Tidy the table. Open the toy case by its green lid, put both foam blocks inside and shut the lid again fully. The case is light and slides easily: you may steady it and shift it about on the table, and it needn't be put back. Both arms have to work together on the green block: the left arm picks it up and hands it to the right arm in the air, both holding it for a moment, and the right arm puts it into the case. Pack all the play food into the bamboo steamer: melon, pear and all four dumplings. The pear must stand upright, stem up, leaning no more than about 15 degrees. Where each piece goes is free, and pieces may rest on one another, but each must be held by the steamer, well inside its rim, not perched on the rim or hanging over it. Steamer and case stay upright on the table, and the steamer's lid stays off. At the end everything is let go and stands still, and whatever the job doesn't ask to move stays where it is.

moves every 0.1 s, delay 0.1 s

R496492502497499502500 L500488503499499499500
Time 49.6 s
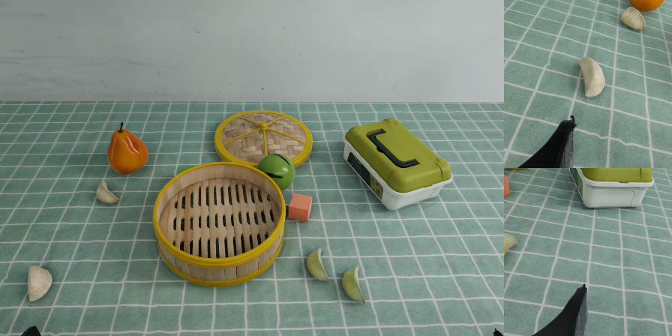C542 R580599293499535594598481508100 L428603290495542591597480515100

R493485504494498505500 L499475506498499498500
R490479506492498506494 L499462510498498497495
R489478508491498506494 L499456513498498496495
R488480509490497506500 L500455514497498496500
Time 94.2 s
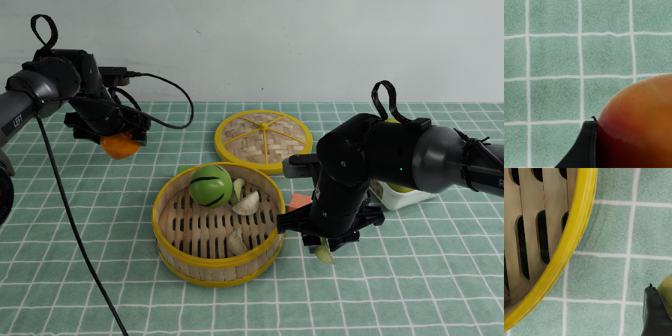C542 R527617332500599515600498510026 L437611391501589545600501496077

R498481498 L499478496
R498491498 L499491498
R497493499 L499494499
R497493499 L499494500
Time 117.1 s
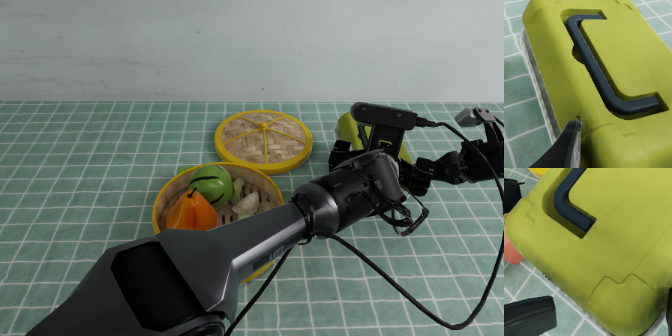C542 R575612369433562541571539558000 L555601364539554574590494457093

R499503498 L501499497498500497500
R503505498 L498496498497499495500
R507506498 L491493500493496490500
R510507498 L483495503489494487500
R512508500 L470499508486491485500
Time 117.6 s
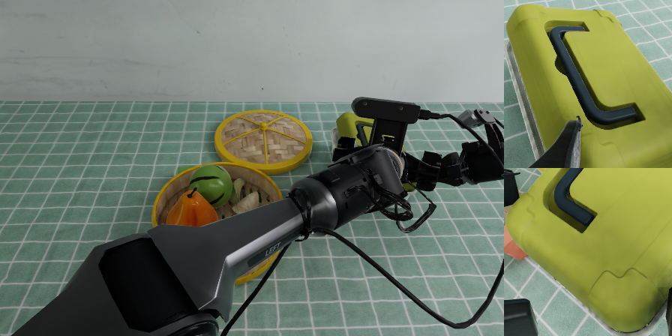C542 R574612368431561539570540560000 L557597363544552573589488456094

R522508506501504497500 L450504520483486487500
R524507509501506496500 L440510527482483489500
R524506510501506496500 L438513531482483490500
R524506510501507496500 L447517527485485494500
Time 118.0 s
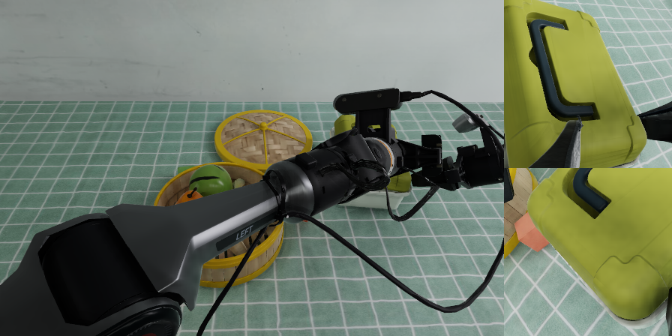C542 R571613365427560533564543563000 L555591359555550567583460462093

R525505511502507496500 L453521524486487495500
R525505511502507496500 L457525522487487496500
R522504510502506496500 L459526521487488496500
R517502508502505497500 L462525520488489499500
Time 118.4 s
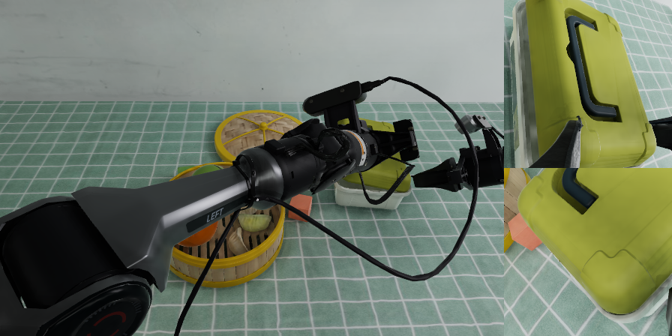C542 R573614366428560534565543562000 L549591362557550566580447471093

R509501505501503498500 L463524521488488498500
R503500503 L465525521486488496500
L466525520486488496500
L469524521484488493500
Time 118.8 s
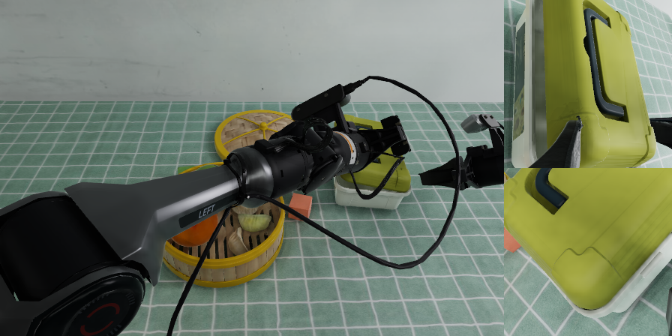C542 R577614368431562538569540560000 L547593363559549564574435482093

L473525521482487492500
L474525519485490496500
L473525517489492501500
L473525516493494505500
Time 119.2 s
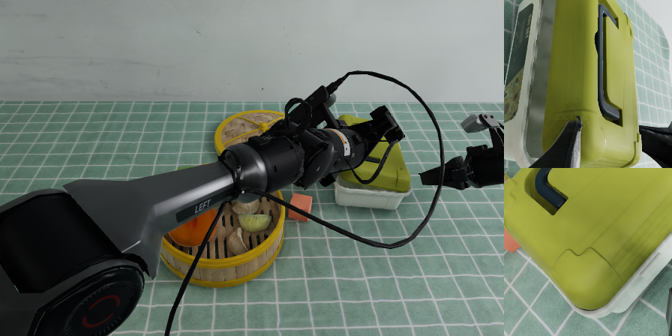C542 R577614368431562538569540560000 L547593364561548563565424495093

L473524516494495506500
L472524516494495507500
L472525516494495508500
L476524512494495507500
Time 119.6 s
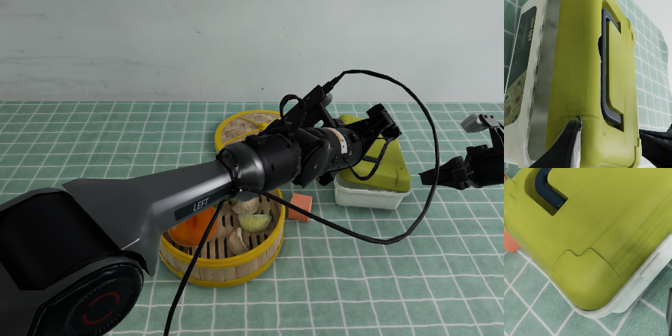C542 R577614368431562538569540560000 L545593366561548563564424496093

L485519505495497505500
L493511501497499503500
L498505499
L500502498
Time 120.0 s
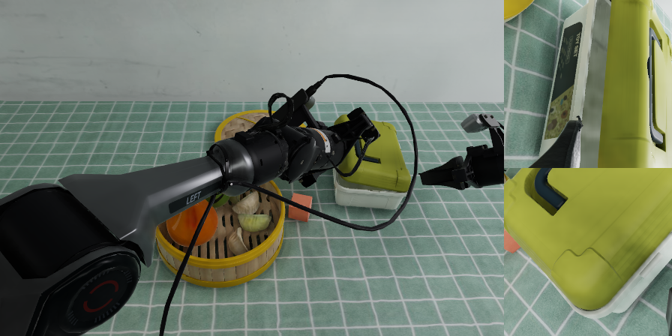C542 R577614368431562538569540560000 L540598369556554563568427502093

hold
hold
hold
hold
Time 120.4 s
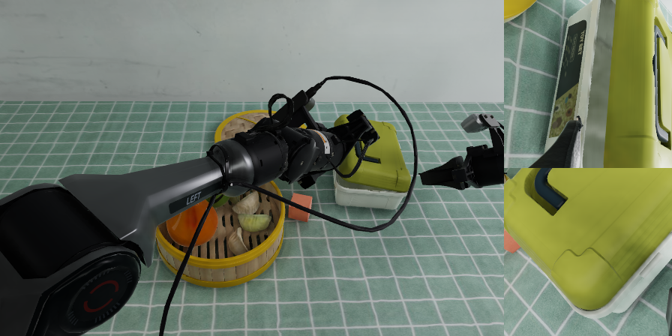C542 R577614368431562538569540560000 L540599369555554563569427502093

hold
R498502497503498503500 L503501501496497495500
R495504495507497505500 L505503503492493490500
R492506492506497505500 L509503504491492488500
R492507489503498504500 L513500505492493488500
R492507489 L517497504497497491500
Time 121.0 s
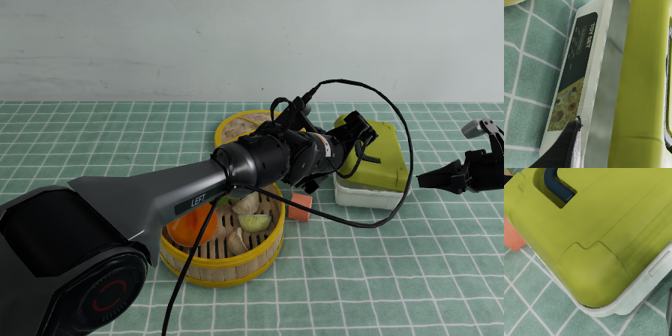C542 R576616367428557540566539564000 L541601369555555563562423512093

R492506490 L520495501500500494500
R492505491 L522494498501501495500
R492503492 L522494497502502496500
R492499494 L520493497502502496500
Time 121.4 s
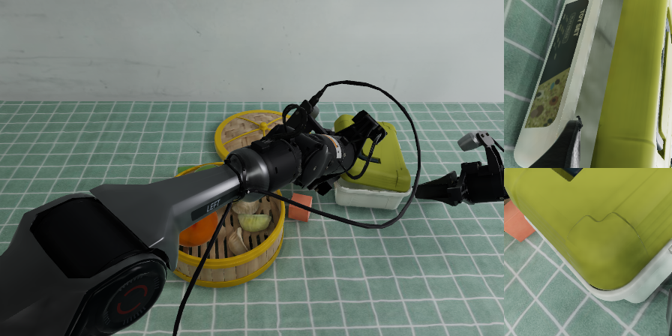C542 R574619364427557539566541563000 L546601370558552562558420514093

R492496497 L518492497503502497500
R494495499 L515485498503502497500
R495495499 L515478497504502496500
R496495498 L512471497505502495500
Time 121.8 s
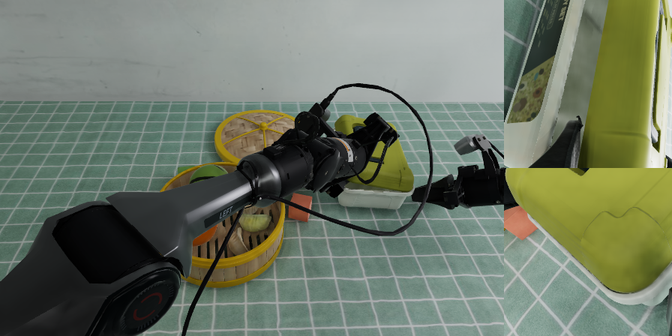C542 R573620363428557539566540563000 L551601369560551562557419512093

R497495498 L510466496506502495500
R496495498 L511463496506502494500
R496494498 L513457495506502493500
R496495498 L515454493507502492500
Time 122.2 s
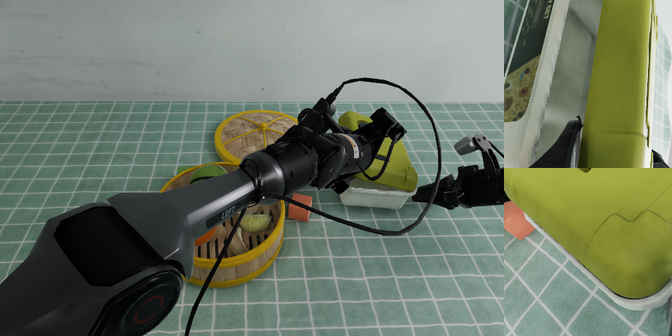C542 R573620363428557540566540563000 L552598369561549562556417509093

R496496499 L516455492507502492500
R497497499 L519458490507503492500
R497498499 L520459490507503492500
R498498500 L521461491506503491500
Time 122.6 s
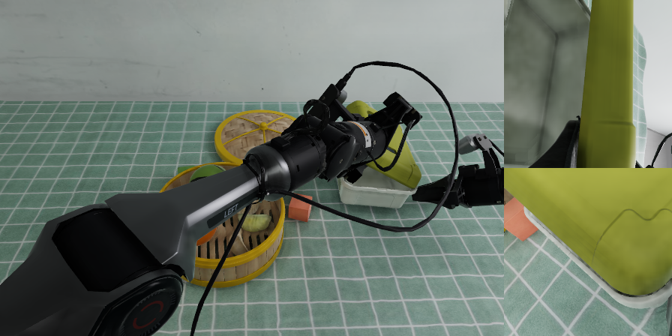C542 R573619363428557540566539563000 L556590367564544563552415506093

R498499500 L522464491505503490500
L524470491504502490500
L525475491503502490500
R500499500 L526480490501502489500
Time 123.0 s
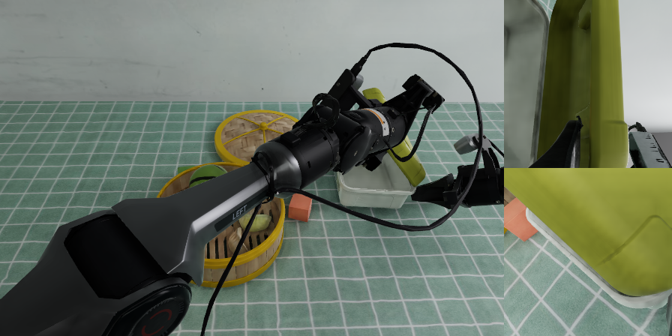C542 R572619363428557540566539564000 L562581366569534564545411500093

L527484490501502489500
R502499500 L527488489500503489500
R504500500 L527490489500503489500
R506500500 L520491491501502492500
